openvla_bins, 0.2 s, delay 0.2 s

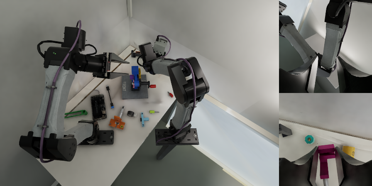R 99 -180 963, 35 -41 84, 90 39 -18, 32. L -55 -91 619, 77 3 64, 10 -99 -8, 36. Camera 837, 1 -47 -88

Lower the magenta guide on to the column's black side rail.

128 128 128 128 128 128 51 128 128 128 128 128 128 107
